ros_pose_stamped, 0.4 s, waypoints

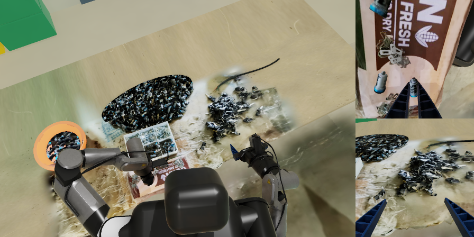R 342 -308 139, 78 24 -57, 26 -96 -4, 101. L 233 163 18, -19 -3 -98, -89 -41 19, 11. Camera 13 6 1215, 41 -2 -91, -10 -99 -2
right_pose: {position: {x: 0.3416, y: -0.3084, z: 0.1388}, orientation: {x: -0.880, y: -0.106, z: -0.455, w: 0.079}}
right_gripper: {position: 0.1010}
left_pose: {position: {x: 0.2328, y: 0.1626, z: 0.0179}, orientation: {x: 0.838, y: -0.537, z: -0.073, w: 0.065}}
left_gripper: {position: 0.0110}

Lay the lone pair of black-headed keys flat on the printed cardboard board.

left_pose: {position: {x: 0.2332, y: 0.1622, z: 0.0169}, orientation: {x: 0.837, y: -0.538, z: -0.075, w: 0.063}}
left_gripper: {position: 0.0248}
